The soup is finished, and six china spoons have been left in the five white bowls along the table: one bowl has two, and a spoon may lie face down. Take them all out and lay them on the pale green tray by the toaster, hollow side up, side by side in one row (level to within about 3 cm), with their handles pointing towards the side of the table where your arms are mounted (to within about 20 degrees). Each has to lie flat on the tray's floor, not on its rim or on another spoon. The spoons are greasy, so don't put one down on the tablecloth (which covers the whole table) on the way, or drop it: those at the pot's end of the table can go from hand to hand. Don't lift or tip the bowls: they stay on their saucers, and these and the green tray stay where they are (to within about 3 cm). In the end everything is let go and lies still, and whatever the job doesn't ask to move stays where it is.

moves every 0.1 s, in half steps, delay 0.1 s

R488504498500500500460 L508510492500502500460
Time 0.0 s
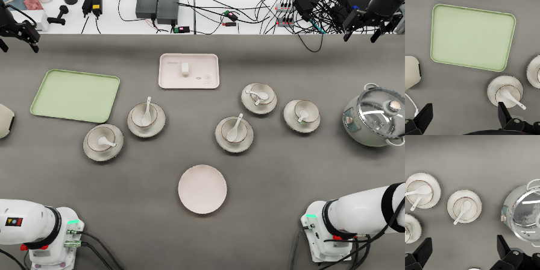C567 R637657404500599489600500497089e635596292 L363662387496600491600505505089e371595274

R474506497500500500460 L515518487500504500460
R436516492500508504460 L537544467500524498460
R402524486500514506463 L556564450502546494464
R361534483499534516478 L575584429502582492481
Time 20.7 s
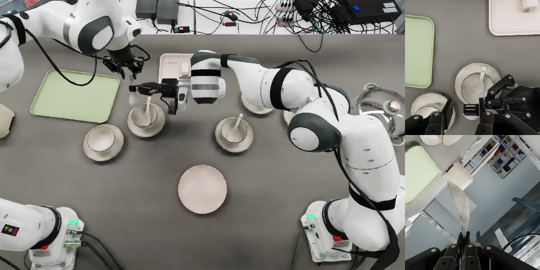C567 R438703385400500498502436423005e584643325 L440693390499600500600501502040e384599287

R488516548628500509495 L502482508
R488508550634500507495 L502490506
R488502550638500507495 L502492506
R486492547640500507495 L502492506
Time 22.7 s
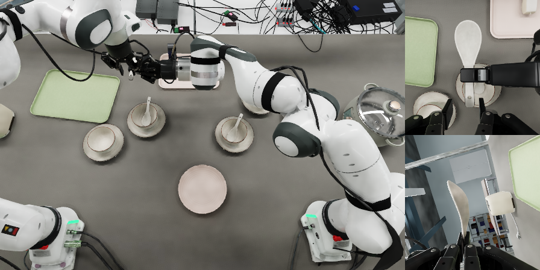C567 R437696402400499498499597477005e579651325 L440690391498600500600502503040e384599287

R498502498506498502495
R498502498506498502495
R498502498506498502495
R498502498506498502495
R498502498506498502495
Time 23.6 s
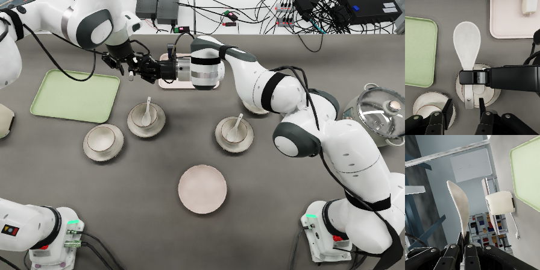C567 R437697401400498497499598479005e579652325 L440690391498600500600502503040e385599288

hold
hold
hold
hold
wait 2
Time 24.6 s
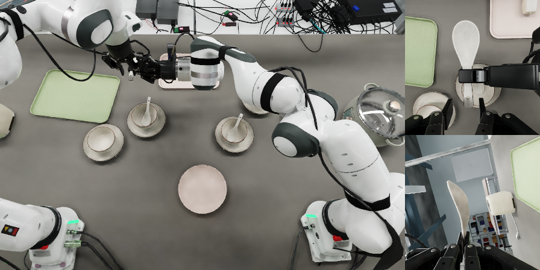C567 R437697402400497497498598479005e579653325 L440690391498600500600502503040e385599288

L502510496504500500500
L502518492508498500500
L502532492510498500500
L502542490512498500500
L498538490510498500500
L494528490508500500500
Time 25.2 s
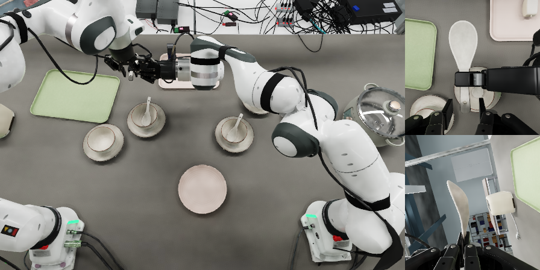C567 R437697402400497497498598479005e579653325 L441694391497600503600503504040e385599288

L494514490
L492506492
L494502492
L494500492
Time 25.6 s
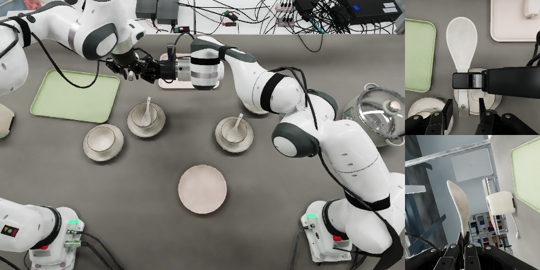C567 R437697402400497497498598479005e579653325 L441697391496600505600503504040e385599287

L494500490
L494500490
L494500490
L494500490
L494500490
L494500490
L494500492
L496500496
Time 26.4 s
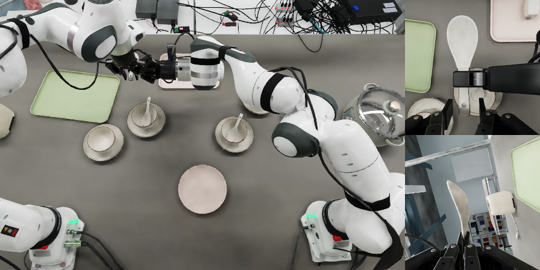C567 R437697402400497497498598479005e579653325 L440697390497600506600503504040e385599286

hold
hold
L502502504
L502502504
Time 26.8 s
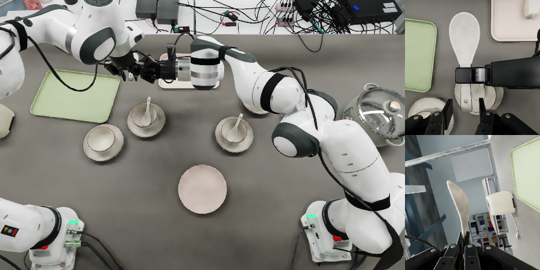C567 R437697402400497497498598479005e579653325 L440697389497600507600503504040e384598285

L502502504
L502502504
L502502504
L502502504
L502502504
L502502504
L502502504
L502502504
L502502504
L502502504498500498460
L502502504498500498460
L502500504498500498461
L504500504498500498478
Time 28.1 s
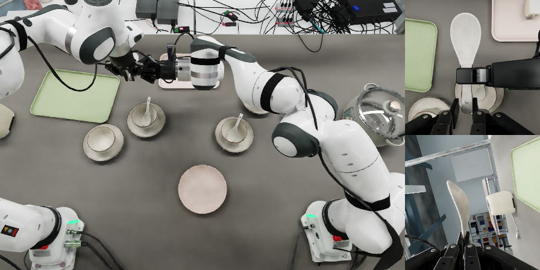C567 R437697402400498497498598479005e579653325 L440697390497600507600503504019e384598285

L502500504498500500485
L502500504498500500485
L502500504498500500485
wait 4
R500498498500500500531
R500498498500500500531
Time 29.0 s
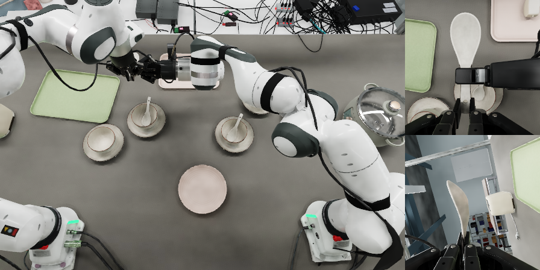C567 R437697402400498497498598480005e579653325 L440697390497600507600503504016e384598285

R498498498500500500531
R498498498500500500520
R498498498498500500508 L502498496
R498500498 L502498494
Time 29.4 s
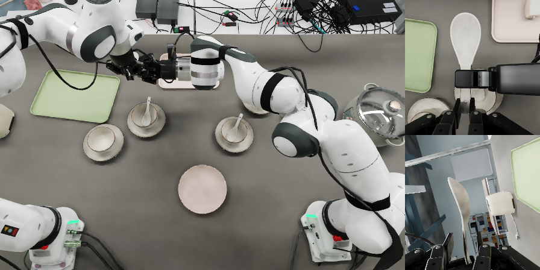C567 R437697402400498497498598480036e579653325 L440697391497600506600503505016e384599286

R500500498 L502498494
L500498496
L500498496
L498498496
L498498496
L498498496
R512498498 L486498495
R526498499 L474498497
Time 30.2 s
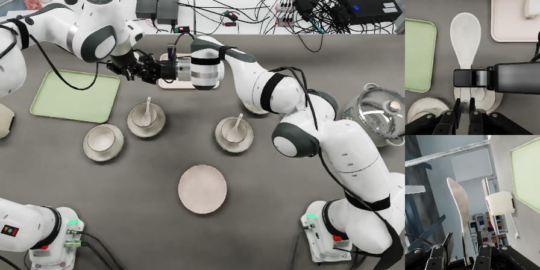C567 R437697402400498497499598479036e579652325 L440697391497600506600503505016e384599286

R568500501 L436500498
R606500504500500500500 L404504496
R646506508491500486500 L364516495
R672512505479502471500 L340526492504504498490
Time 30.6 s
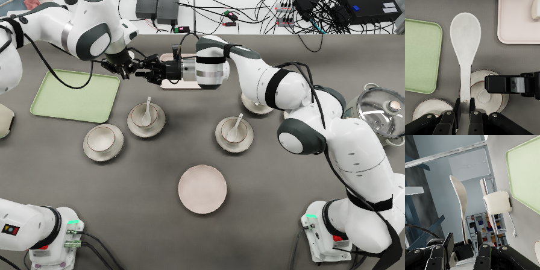C567 R444699402400500497501597477036e583646325 L433698393496600505600504505016e383598286

R674518499468504455500 L334542494506504494490
R668518491456506442500 L338554494508506494490
R659524490452512436500 L346564492508506492490
R648526492453518434500 L354568494506506492490
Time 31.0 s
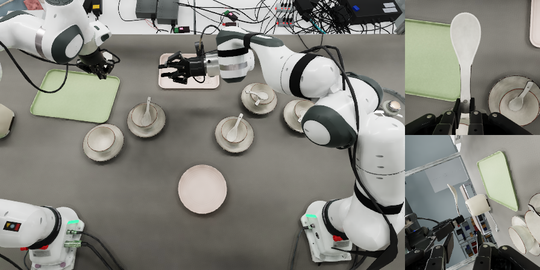C567 R469703405403522496522590462036e593630323 L408704396495600506600505504016e378597284

R644532496455524434500 L358570496506506492490
R640538499457528434500 L358568500508506494490
R638540501459532434500 L360572507508506494490
R636538505461536434500 L359576511508506494490
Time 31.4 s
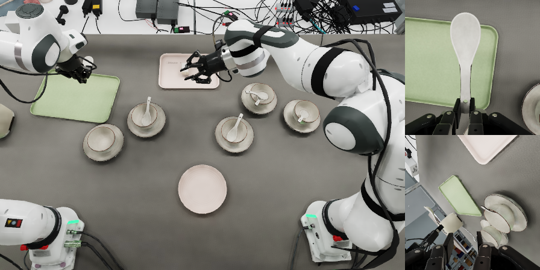C567 R492708404416554496545566439036e599618316 L384714397496600508600504501016e375597285

R636536507465540435500 L359580515506506494490
R634534509469542435500 L359580517506506494490
R634534509474544437500 L359580519508506494490
R632534509476546437500 L359580523508506494490
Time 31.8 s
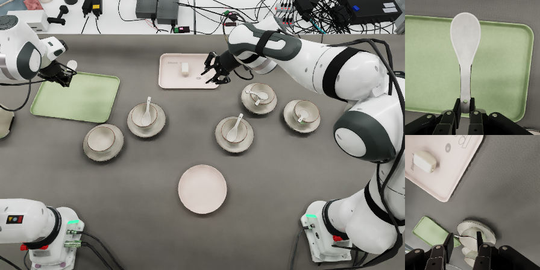C567 R514714405440580498549535420036e601612310 L362725399498599510600502499016e370599291

R632534507480548437500 L359580525508504496490
R632532505482550437500 L359582529508504496490
R634530507486550437500 L379596529506504498490
R636530507490552438500 L397608528506504498490
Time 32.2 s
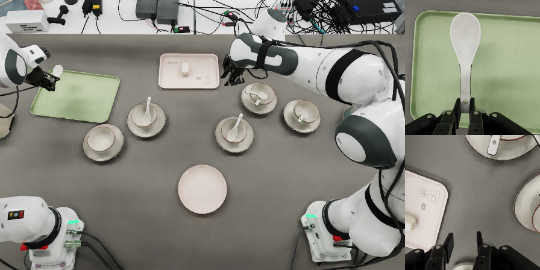C567 R535720406470595500535511407036e601610307 L340737401500599513600500497016e364604300

R636534511494542450500 L433612523
R634540513498534460500 L461608521
R609550516499520474500 L485586517
R589556515501510484500 L495564514
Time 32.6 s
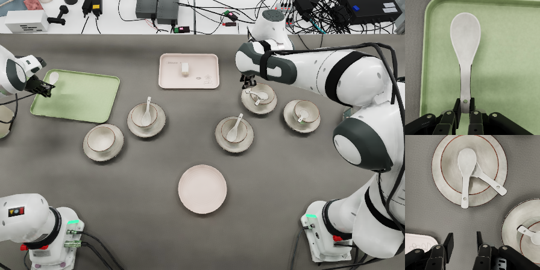C567 R556726406495600499516500401036e600610305 L329754403501599513600500496016e359612311

R549548516502504492500 L498540512
R521542521504500494500 L496524508
R503528522 L494508506
R495516526 L494504502
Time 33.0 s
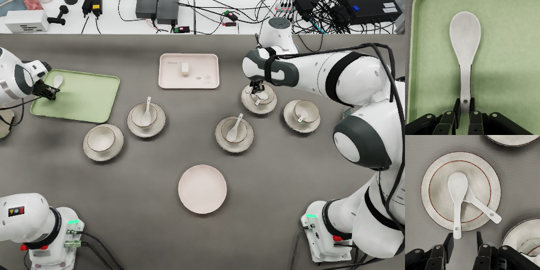C567 R566732405499600498512498401036e601610306 L329761405501599513600500496016e357617316

R491508528 L494504500
R491504526 L496504500
R489504526 L496504500
R489504526 L496504500
R489504526 L496504500
R489504526 L496504500
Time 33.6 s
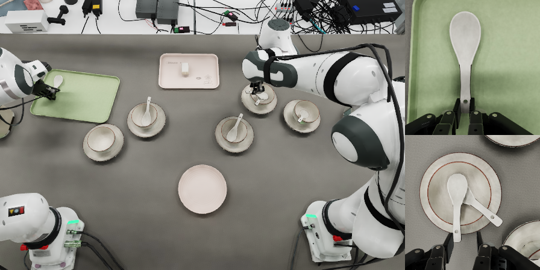C567 R566733405500600498512498401036e600610306 L329761405501599513600500496016e357617316

R491504526 L496502498
R491504524 L496502496
R493504522 L498500494
R493502518 L500500494
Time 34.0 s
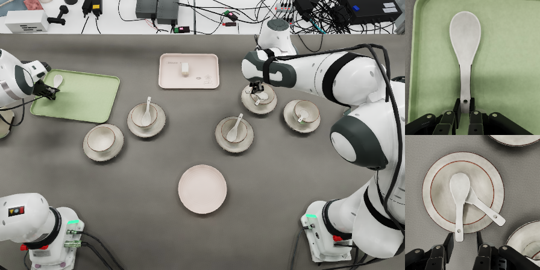C567 R566734406500600499512499401036e600611306 L329761405501599515600500495016e357618316

R493500516 L500500494
R495500516 L500500494
R495500514 L500500494
R495500514 L500498494
R495500514 L500498494
R495500514 L500498494
R495500514 L500498494
R496500512 L500498494
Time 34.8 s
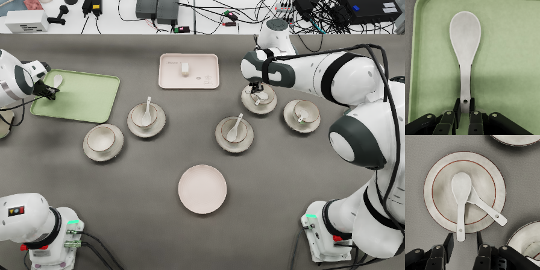C567 R566734407500600500513500401036e599611307 L328761405501599515600500495016e357618316

R498502510 L500498494
R500502506 L500498494
L500498494
L502498494
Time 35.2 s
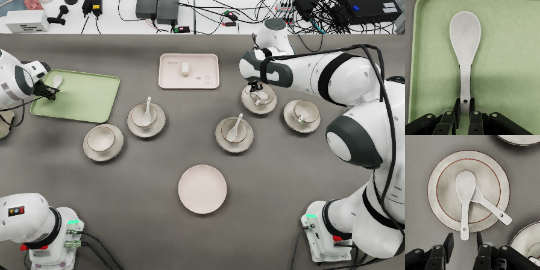C567 R565734408501600501514501401036e598612307 L328762405501599515600500495016e357618316

L502498494
R502498498 L502498494
R502498496 L502498494
R500498496 L502498494
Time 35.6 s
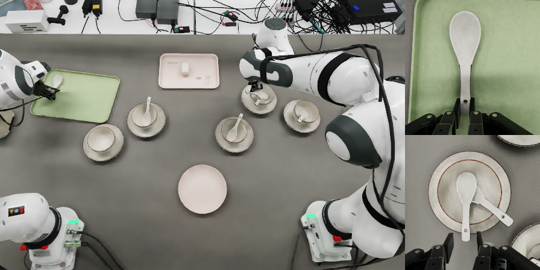C567 R565734409501600501514501401036e598612307 L328762405501599515600500495016e357618316

R498498494 L502498494
R498498494 L502498494
R498498494 L500498496
R498498494
R498498494
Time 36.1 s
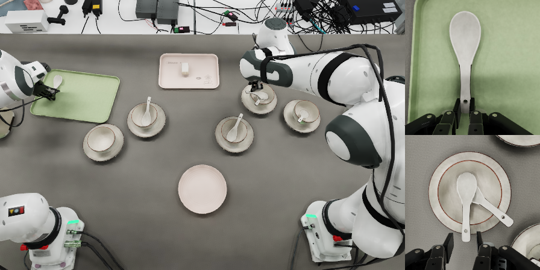C567 R565734409501600501514501401036e598612307 L328762405501599515600500496016e357617316

R498498494
R498498496
R498498496
R498498498
R498498498
R494506498500502502500 L500502500500500500521
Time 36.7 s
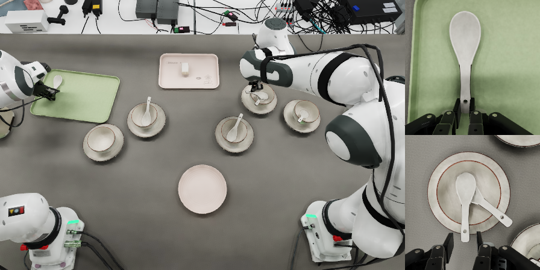C567 R566734408501600500514500401036e598612307 L328762405501599515600500496016e357617316

R490516500 L500506500500500500521
R484536499500506502500 L500506500500500500521
R480554503500508502500 L500506500500500500512
R482560505500510502500 L500492504
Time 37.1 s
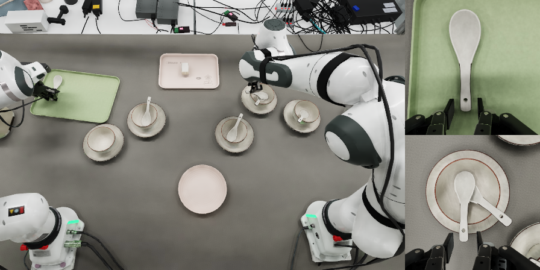C567 R565735408501600499514499401036e598613308 L328762404501599515600500496036e357617316

R484560511502510502500 L500478504
R487548514504508502500 L506442502
R487534516504508502500 L512406502
R487518514504508504500 L548380494502524504500
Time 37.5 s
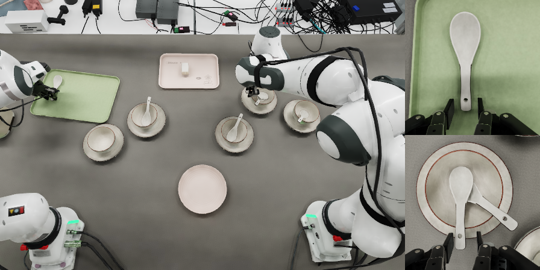C567 R564743407502600499513498401036e595616310 L329760405501599515600499495036e357616314

R488508512504508504500 L583368485506546508500
R488504510504508506500 L617394475509580514500
R490504510504508504500 L637426467513602521500
R490504508504508504500 L641456465515616525500
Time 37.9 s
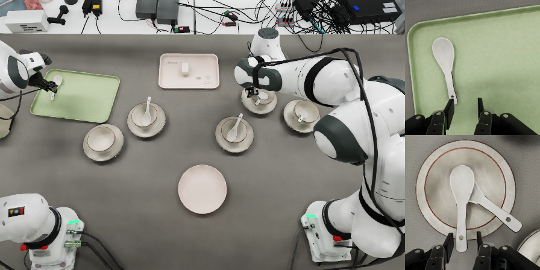C567 R564744408502600499513499401036e594617311 L340743405503598518596502471036e362607304

R490504508502508504500 L637474469517620529500
R490504508502508504500 L633480473519622533500
R490504508502508504500 L631478477521622533500
R490506508502508504500 L629474479523622535500
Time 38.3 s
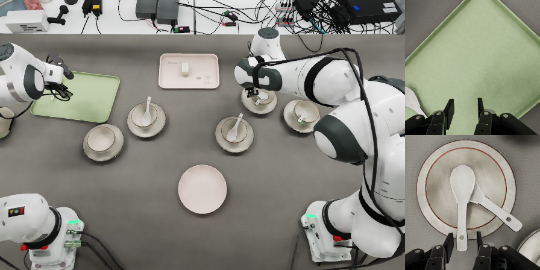C567 R564744408502600499513499401036e594617311 L361740400505597524560517422036e367602296

R490506506502506504500 L631472481523622537500
R492506506502506504500 L631470481522620541500
R494506506502506502500 L633470481524620541500
R494506506502506502500 L637468483524618543500
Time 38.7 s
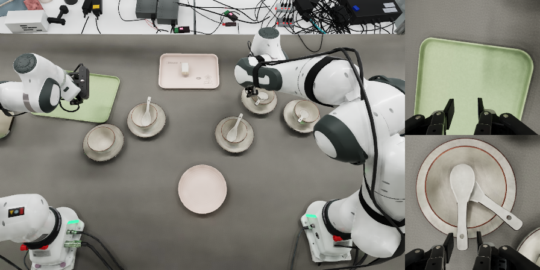C567 R563744408501600499512499401036e594617311 L381738397505595531498531405036e371600292

R494506506504506502500 L639468483524618543500
R494506506504506502500 L639468483524616545500
R494506506502506502500 L639468485524616547500
R494506506 L637468487526616549500
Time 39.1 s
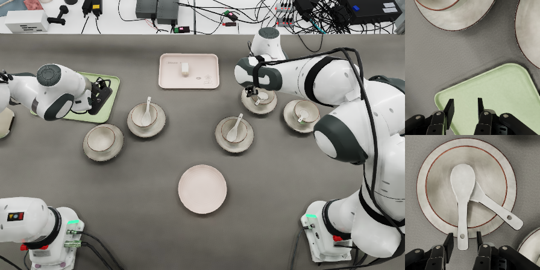C567 R563744408501600499512499401036e594617311 L402735393506592538437533430036e374599290

R494506504 L638468493526612551500
R494506504 L644466500528608551500
R494506504 L650466502528604551500
R494506504 L648472506522580541500
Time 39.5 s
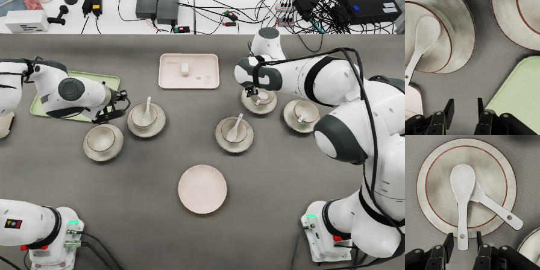C567 R563744408501600499512499401036e594617311 L422732388508589545403517483036e378599289

R494506506 L646478510519558533500
R496504506 L623496519511534520500
R496504506 L605512528508520510500
R498502506 L571526537504510504500
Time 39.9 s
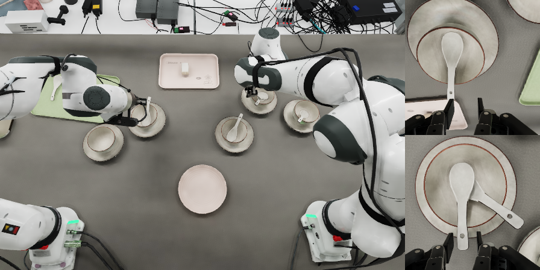C567 R563745408500600499510499401036e594617311 L441729385507587549401501512036e383599288

R498502504 L544536542502506500500
R498502504 L527530539
R498502504 L521520533
R498502504 L519510529
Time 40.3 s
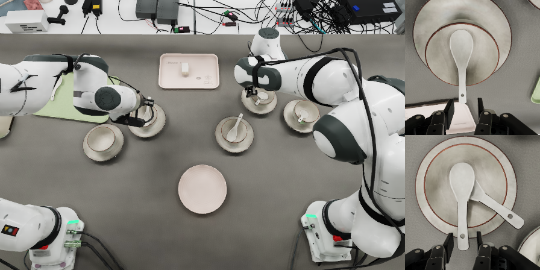C567 R563745408500600499510499401036e594618311 L446732387507587549401499516036e385601292

R498502504 L519502525
L519500523
L517500523
L517500521
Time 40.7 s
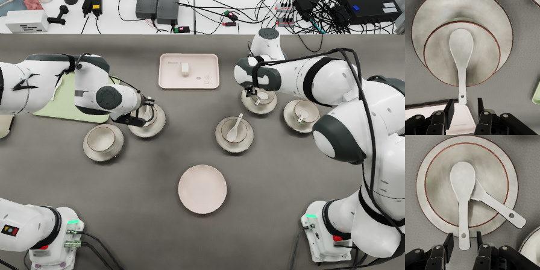C567 R563745409500600500510500400036e594618311 L446733388507587549401499516036e386602294

L517500521
L517500521
L517500521
L517500521
L517502519
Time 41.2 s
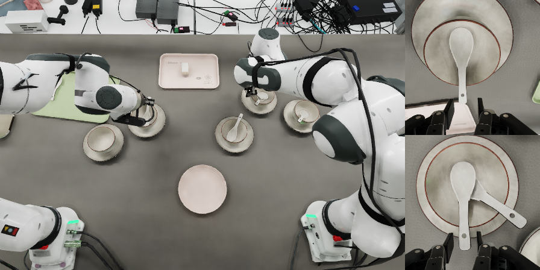C567 R563745409500600500509500400036e594618311 L447733388507587549401499516036e386602294

L514506513
L510506506
L508506502
L506502502
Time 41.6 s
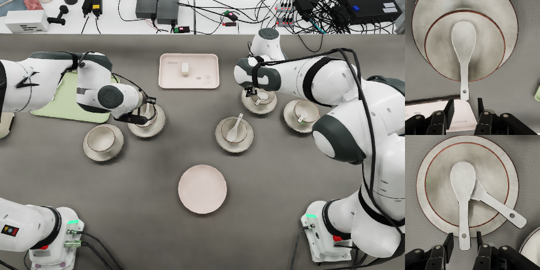C567 R563745409500600500509500400036e594618311 L448733390508586550401500516036e386603295

L504500500
L504500500
L504500500
L504500500
L504500498
L504500498
L504500498
L504500498
L504500498
L506508504
L506516510
